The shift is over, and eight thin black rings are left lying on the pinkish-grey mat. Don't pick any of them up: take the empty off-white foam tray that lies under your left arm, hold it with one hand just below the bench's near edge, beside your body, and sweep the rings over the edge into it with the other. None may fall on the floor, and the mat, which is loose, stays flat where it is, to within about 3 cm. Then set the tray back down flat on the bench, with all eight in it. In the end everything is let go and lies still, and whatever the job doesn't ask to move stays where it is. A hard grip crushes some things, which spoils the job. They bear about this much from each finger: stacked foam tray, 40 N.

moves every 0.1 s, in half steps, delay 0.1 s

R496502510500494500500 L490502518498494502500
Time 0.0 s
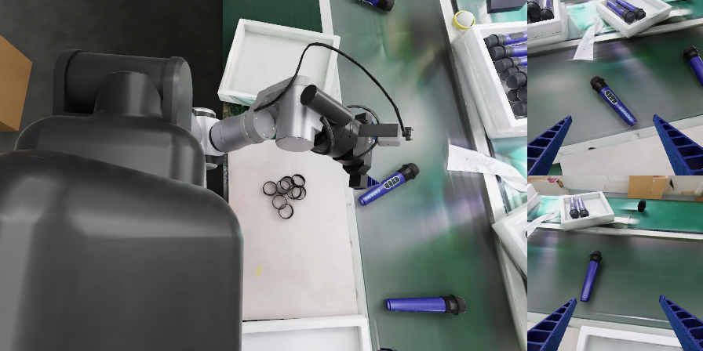C574 R571661194581557511516497401104e465658184 L566668305577563489485502401103e461659317

R492506520502490502500 L478504534496488506500
R486508528502486504500e492492454 L468508552494480508500e478492542
R484510534500484504500e492488440 L464506558494478508500e474488554
R486510530500484502500 L464508556498482508500
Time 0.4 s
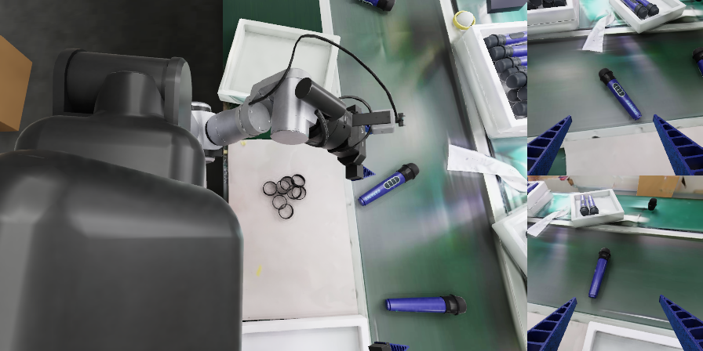C574 R569662199579558518523499403104e464657180 L562669313575565495495498400103e458658320

R484510536502482502500 L464506554494480508500
R484510536502482504500e496490466 L462508560492478510500e476486540
R482512538502480504500e500488462 L460508562494478510500e474482550
R482512538500480504500 L458508564496478510495
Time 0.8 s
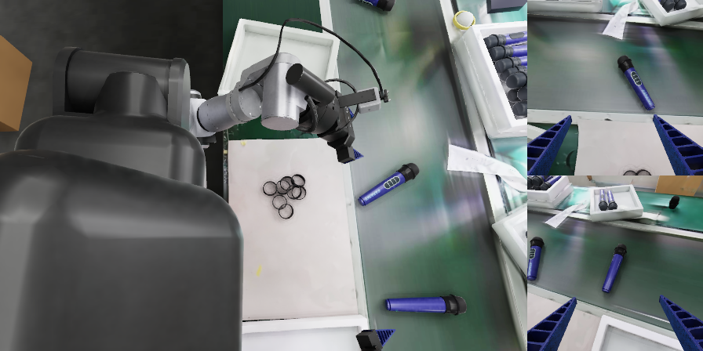C574 R566664207575559530536501407104e463655173 L554671324571570503510493401103e453656327

R482512538502480504500 L458508560494478508495
R484512540502480504500 L458506562494478508500e474486528
R484512536502482504500 L456508560494478510500e474482536
R484510540502480504500e508492484 L456508562496478510500
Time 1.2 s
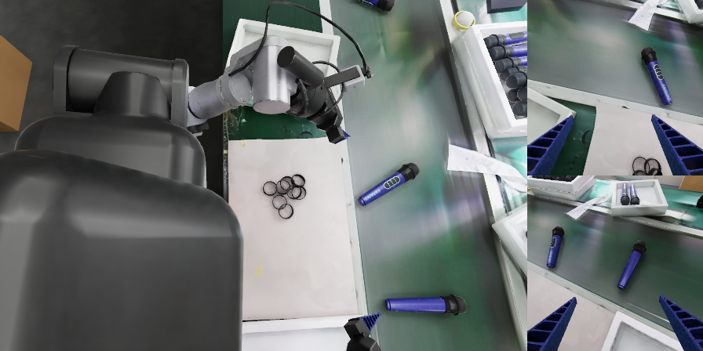C574 R562666215568561541549504413104e464654170 L546672337565575510526490404099e449654332

R484510538502480504500e508492484 L456508560494478510500
R490506522500488502500 L474504536496486506500
R490506522500490502500 L472504538496486506500e478482526
R486508534500484502500 L460508550494482508500e470476534
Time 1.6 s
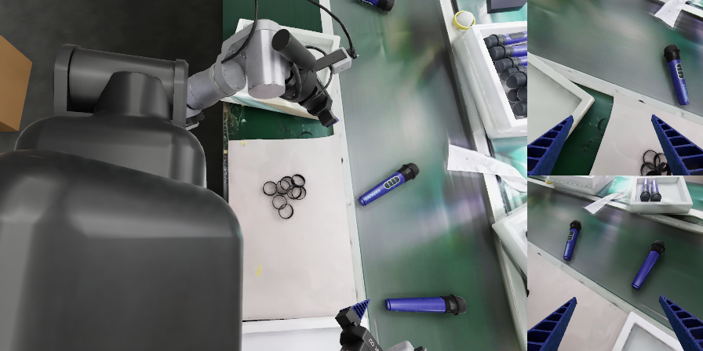C574 R559668221561562549558507419104e465653168 L538673346559579515539488409099e445652336

R484512540502480504500 L452510566496478510500
R490508522502488502500 L472508538498486506500
R492508522500490502500 L470506536496486506495
R486510532502484502500 L458508548494480508495e470472530
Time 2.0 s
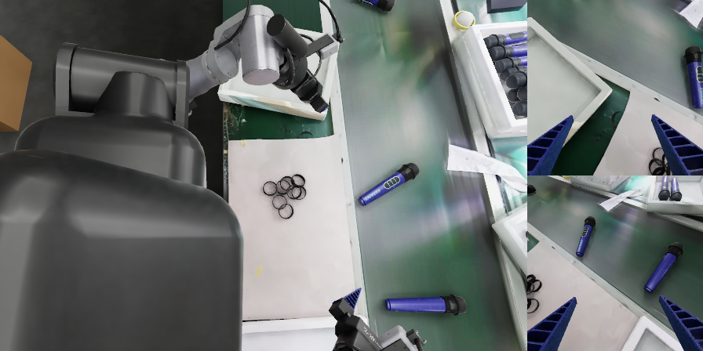C574 R556670227555562556566509426104e466653168 L531675355553582519550487414098e441648340

R482510540502480504500 L450510562494476510500e462462538
R490508522500488502500 L468508538498488506500
R490506524500488502500 L468506536498486506500
R486510532502484504500 L458508546494482508500e476472522
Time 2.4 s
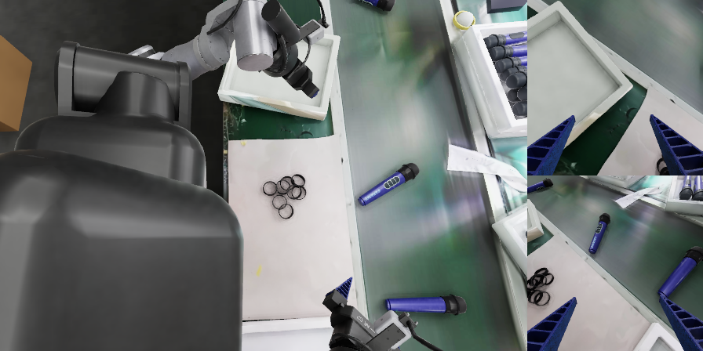C574 R553671234547562562574511433104e469653169 L524676364547586522561487422095e435644345

R482510538502480504500 L450510558494478510500e468462530
R490508522500488502500 L466506540498486506500
R490508524500488502500 L468506536496486506500
R484510532502484504500 L458508544494482508500e478470520
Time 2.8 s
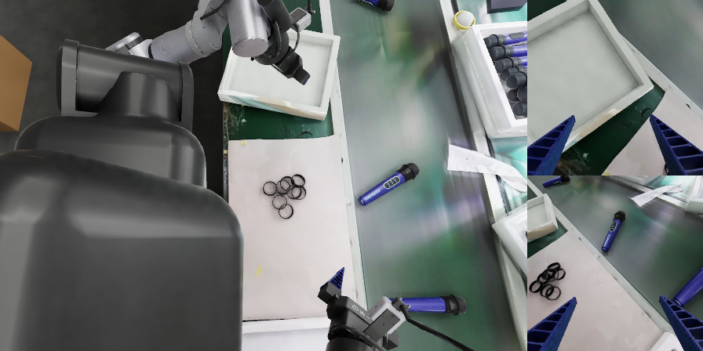C574 R551673240539562568580513442104e471653169 L516677373540589524570488430095e431639348

R482510540502480504500 L446510556494478510500e472460524
R490506524502488502500 L464506536496488508500
R490506526502488502500 L466506536496486506495
R484510534502484504500 L456506544496482508495
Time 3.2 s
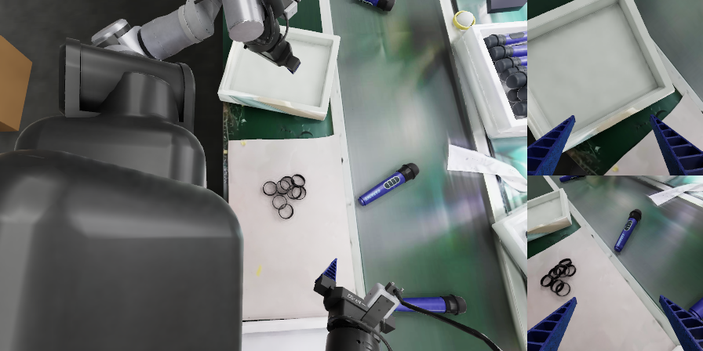C574 R548674246530562572586515451104e474652170 L508679381532591525578489439094e427633351

R482510542502480504500 L444508554494478510500e478462518
R490506524502488502500 L466506534496486506500e478460520
R490506524502488502500 L462506536498486506500
R484510534502484504500 L454508542494482508500
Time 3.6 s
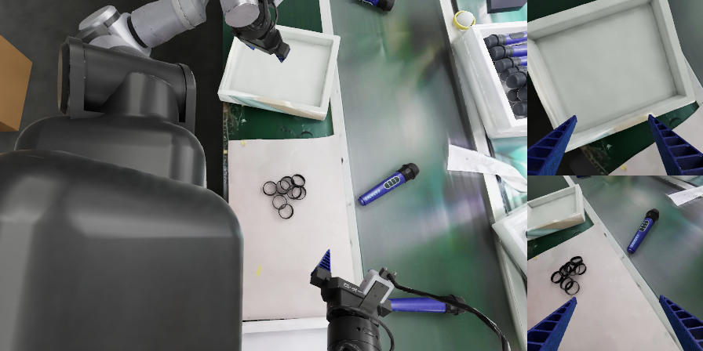C574 R545676252521562576590518460104e478652172 L500680389525594525585491449091e424628354

R482510542502480504500 L444508552494478510500
R488506524502488502500 L466506532496488506500e488470512
R488506524502490504500 L464506532496488506500e486468514
R484510534502484504500 L450508544496482508500
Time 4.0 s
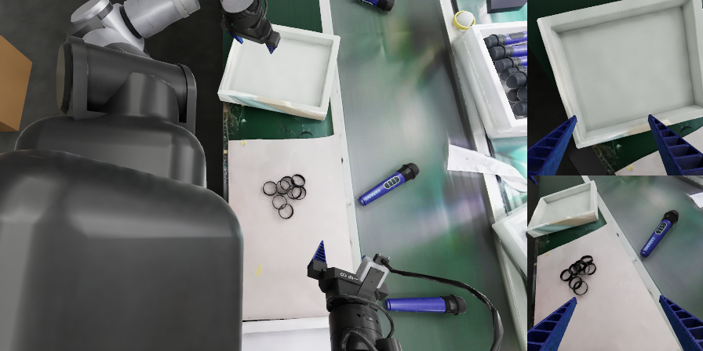C574 R542677258512561578593520470104e481651175 L492681397518596524591493459091e423624356

R484510538502482504500e530490508 L446508546494480508500
R488508524500488502500e524490500 L464504530496488506500
R492508516500490500500 L470504526498490504500
R492506518500490502500 L470504524498490504500e494474510
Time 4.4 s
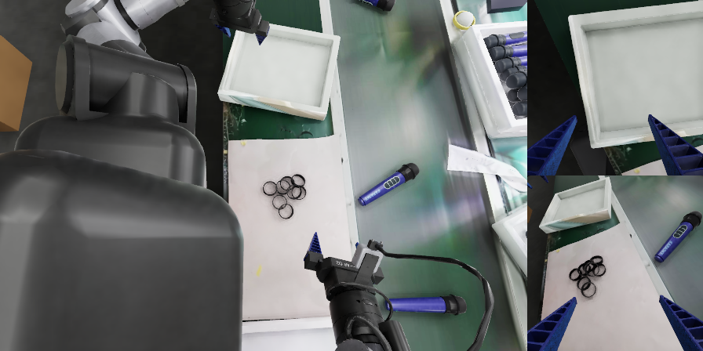C574 R539679264502560580595522480104e485650176 L483683404511597522595496469091e422621357

R492504518500492502500 L472504524496490504500e494470512
R492502516502492502500 L476504520498492506500
R494504514502492502500 L480504514498494504500
R496504512e514492496 L484502512498494502500
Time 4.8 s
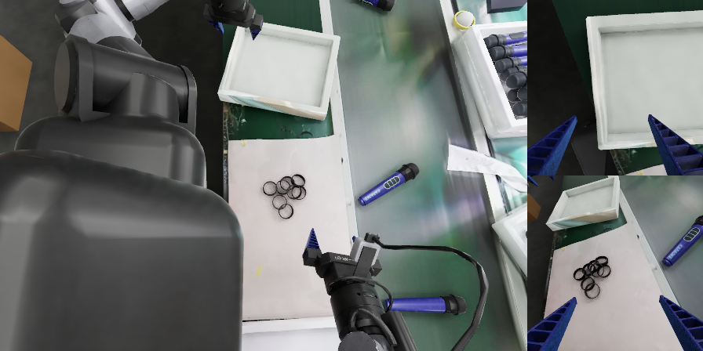C574 R538680267497559580596524486104e488650178 L479683408507597521597498475091e422618359

R494502510500496500500e512490492 L486502510
R496504504 L488500510500496502500
R498502506500496500500 L490500510e498484506
R498502506 L490500510498496502500e500482508
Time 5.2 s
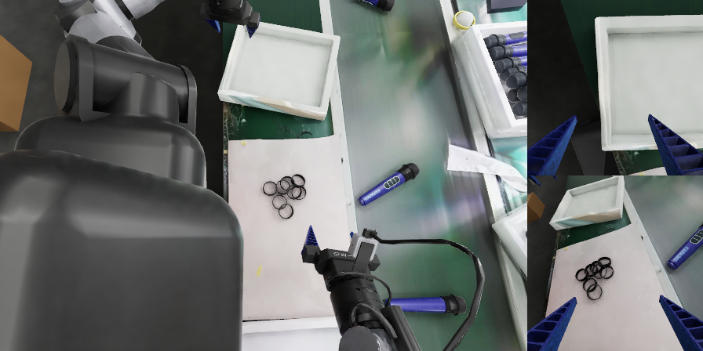C574 R537680269495559581596524488104e489649177 L476684410506598521598499478091e422617359

R496502506500496502500 L486502508
R496502504 L492502504
hold
hold
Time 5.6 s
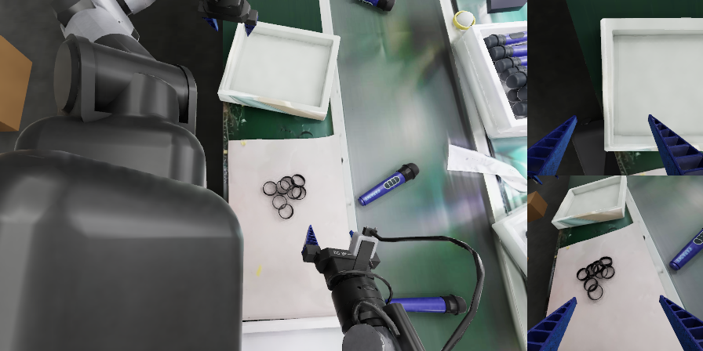C574 R537681269493559580596525490104e490648178 L475684411505598520598500480091e422615360

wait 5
L496520500494500502492
L494538502488500504492
L494558500484500504484
L494568502480500504484
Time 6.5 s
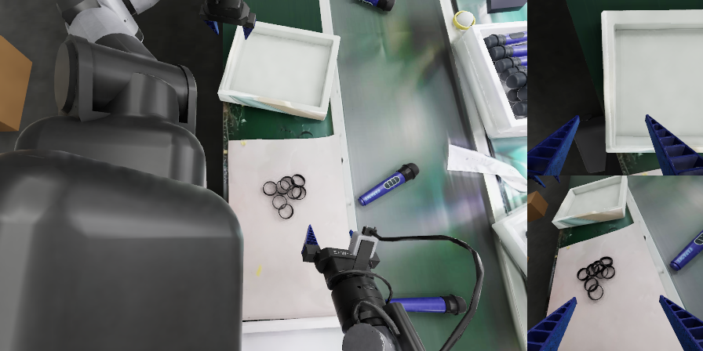C574 R537681269493559580596525490104e490648178 L474689412503599514598500479081e424616361

L492554500484498504484
L494552502486498504484
L496564500486500504484
L498546500490498502489
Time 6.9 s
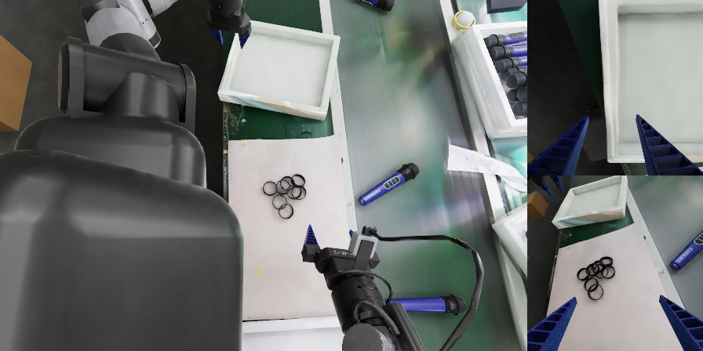C574 R537681269493559580596525490104e490648178 L472701412500600503598500479058e432619363

L498540498496498500489
L500550500500500500492
L500548496498500500493
L500536496
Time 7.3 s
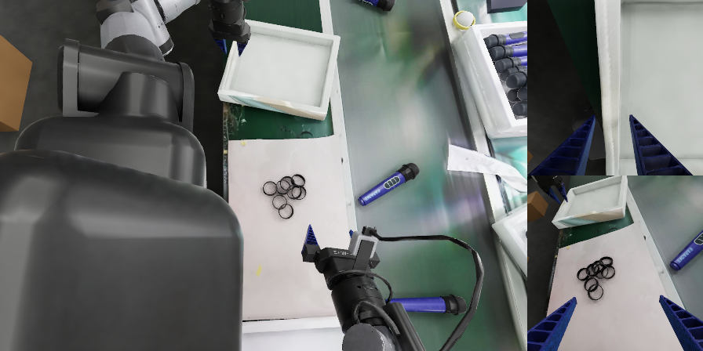C574 R537681269493559580596525490104e490648178 L472711412500600500598500479044e437623363

L500518500500500500484
L500508496500500502484
L502502498500500500484
L502502498500500500484
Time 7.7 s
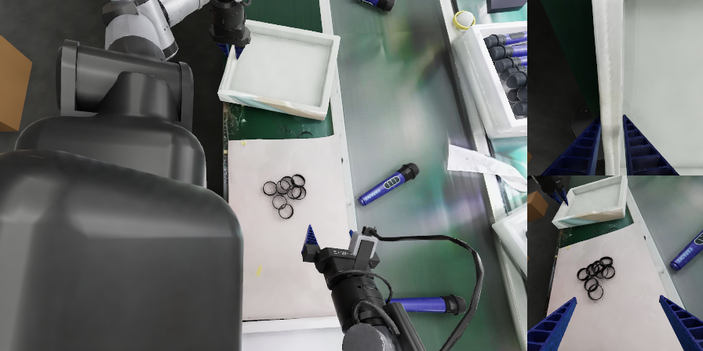C574 R537681269493559580596525490104e490648178 L472714412500600500598500480026e439624363

L502500498500500500485
L502500498500500500487
L502502498500500500492
L500502498500500500492
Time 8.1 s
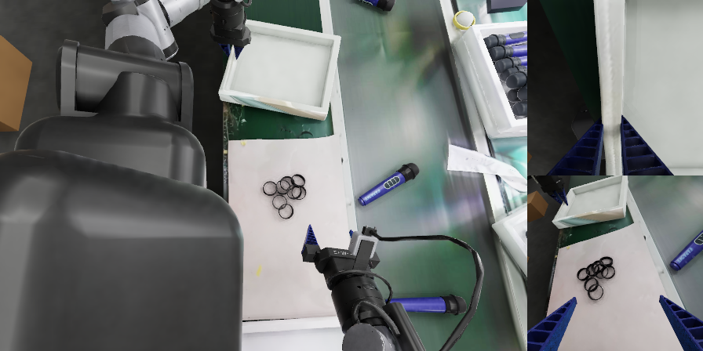C574 R537681269493559580596525490104e490648178 L472714412500600500598500480021e439624363

L500488498500500500492
L500472498
L502458500
L504452502
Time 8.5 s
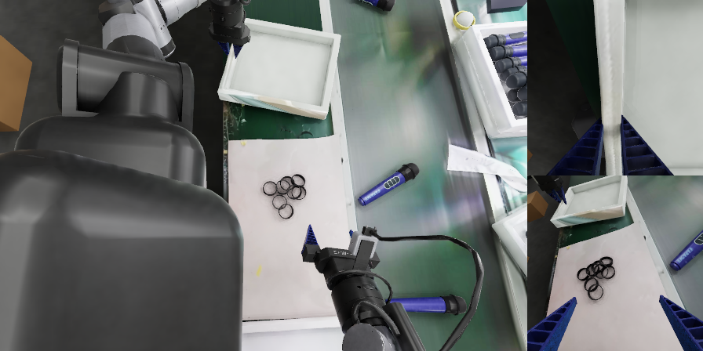C574 R537681269493559580596525490104e490648178 L472711412499600500598501480021e437623363

L502450502
L502448500
L502468500
L502490502
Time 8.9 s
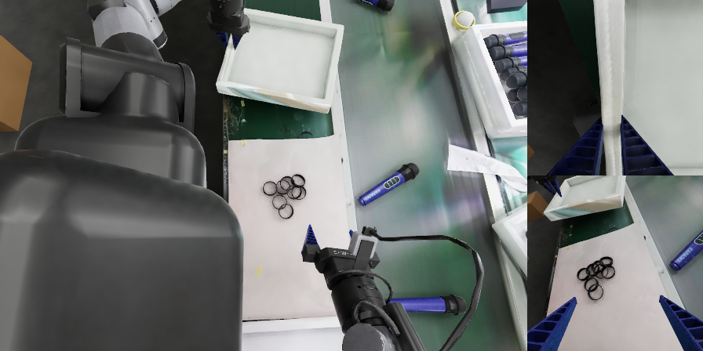C574 R537681269493559580596525490104e490648178 L472701412499600500598501480021e434619364

hold
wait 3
R502500508500504504500 L490500488498508500490
R502502516502508510500 L478500478498516500490
R502506524504512518500 L460500462500526500490
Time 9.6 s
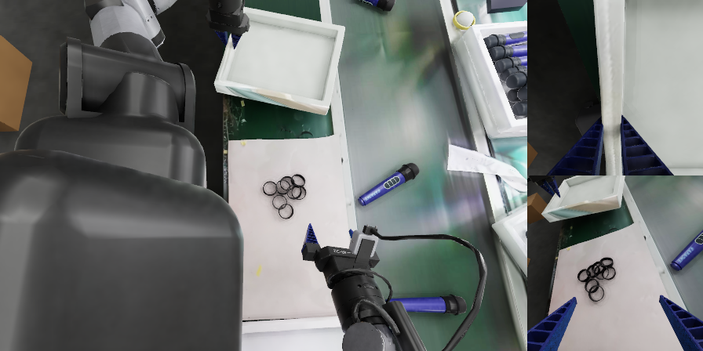C574 R537681271493559581596527489104e491648179 L471700411500600499597500476021e432618364

R504510530506518524500 L450500454500534500490
R504506520504512514500 L466500468500522500490
R504506520504512514500e508496498 L468498470502520500490
R506510526504518522500e510494502 L460498460502530498490
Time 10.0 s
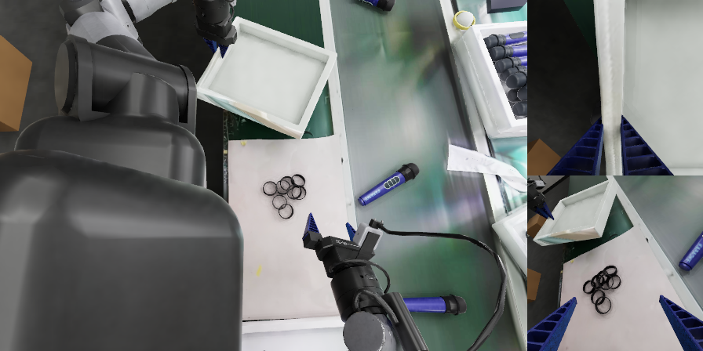C574 R537682276493555583590540482104e490649183 L463701403499600499591500458021e422618359

R504512518502512518500 L460500464500524500490
R504508522504512518500 L464498466500524500490
R506508530504518522500 L458498458500532500490
R504506524504514516500 L460500464500522500490
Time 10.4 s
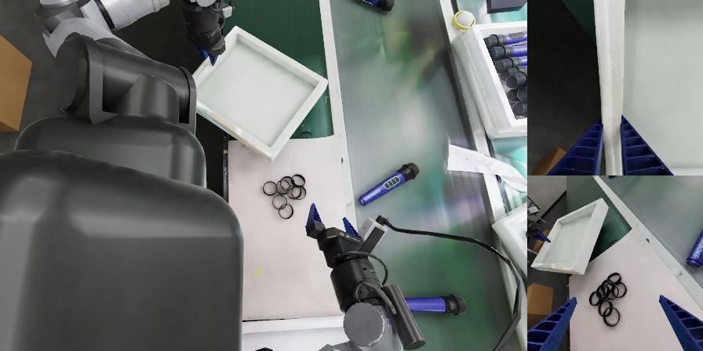C574 R537684281494552585581553474104e491649184 L455701395500600500581500441021e413616353

R504508522504512518500e508494498 L464498466500522500490
R506510528506518524500e510494500 L456498458500532500490
R504512518502512516500 L462500464500524500490
R500510520502512518500 L464498464500522500490
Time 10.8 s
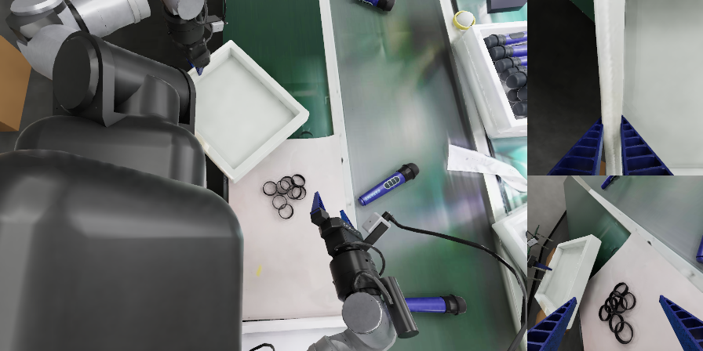C574 R538685286496548588569564468104e492649186 L446701388499600500568500427021e405613345

R504508530504518524500 L456498456500532500490
R504506524504514516500e506496502 L460500464500522500490
R504508522504512516500e510494498 L462500464500522500490e472492456
R506514524504516522500 L456500458500532500490
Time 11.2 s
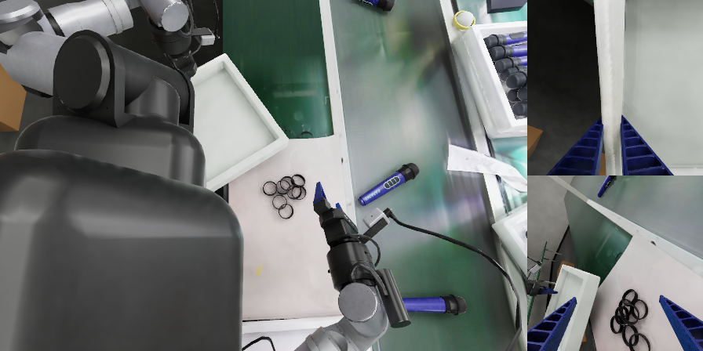C574 R539686292498545589556574464104e492649189 L439701380500600500553500415021e398610338

R502510522504512518500 L462500464500522500490
R502508522504514518500 L464498466500522500490
R506508528504518524500e506496506 L454500456500532500490
R502508522504512518500e512492498 L460500462500522502490
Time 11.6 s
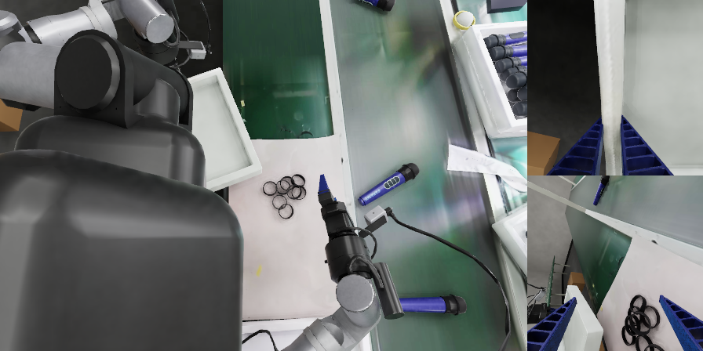C574 R539687298502541591538584461104e492649192 L429701371500600500532500405021e393607328

R504512518502512516500 L472518464500522502490
R506512524502516522500 L476536458500530500490
R502508524504512516500 L476532458498522500490
R502510522504512516500 L490540470500516500490
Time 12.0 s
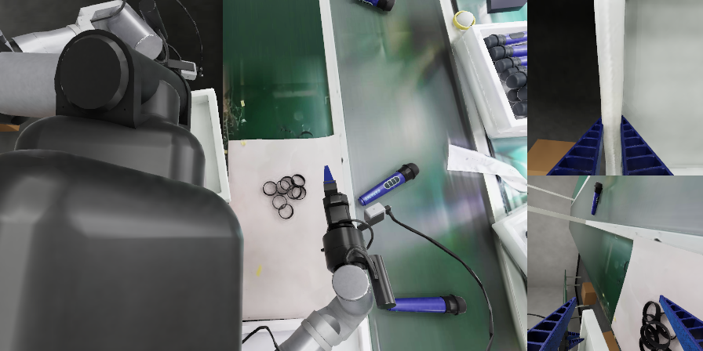C574 R540689302504540592525588460104e493649193 L424705365499600500517500401021e390606321

R504510524504516520500e508494504 L498556474500518500490
R506508522504516518500e514492500 L502558468498514498490
R504514520502512518500 L500560478500510500490
R502516526504514522500 L500568484500508500490e510524514
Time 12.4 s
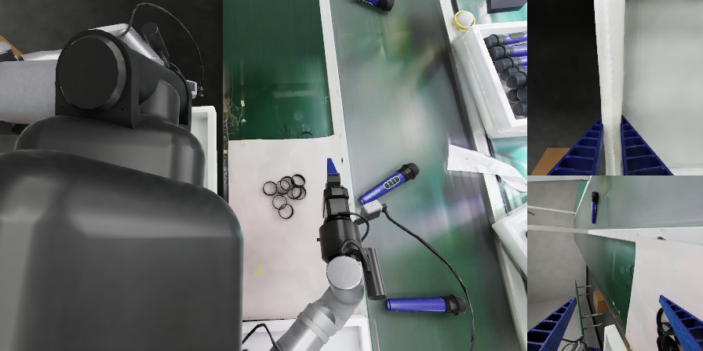C574 R540690307508538592509592462104e494649196 L423715360499600500505501400021e391609318

R502510526504514518500 L504558486e510516520
R494526522502510510500e500498514 L498556492
R484544524500506504500e500498522 L502566498
R482542520 L504554498
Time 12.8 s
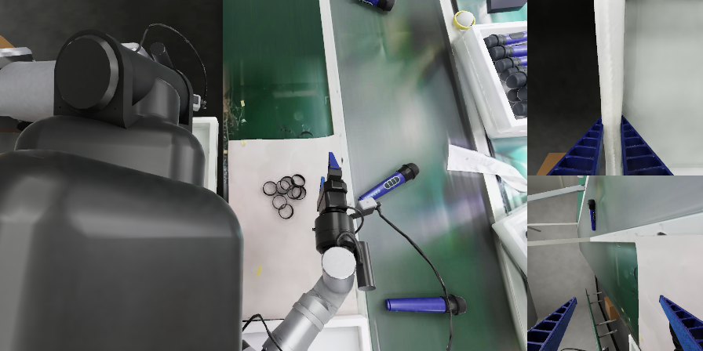C574 R539694313512536592497593464104e493649199 L423728358500600501503501400021e393614320

R494518508e504496510 L502524496e508516504
R502506500e512494496 L500506498e502502502
R504504496e514492492 Le500500500
R500522498 L522514496
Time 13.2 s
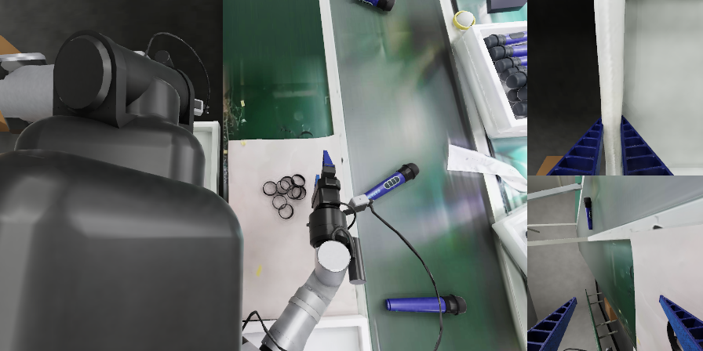C574 R537698315512537592496593464104e494648202 L424733358500600500503500400021e395619321

R500522498e502496510 L522514496e510518504
R500512500e508494502 L516508494e504510502
R502502498e512492496 Le500500500
R504504496e510494494 Le500500500
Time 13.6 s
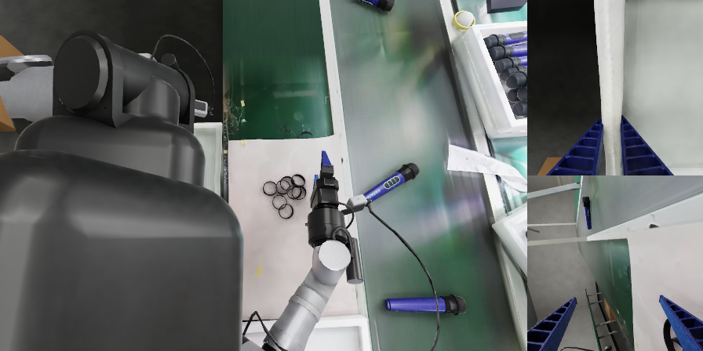C574 R537700316512537592496593464104e495647203 L427734358500600500502500400021e396621322

R500522500 L522514494
R500522500e500498514 L522514494e510518502
R500510498e506496504 L516506494e506510500
R504510496 L520500494
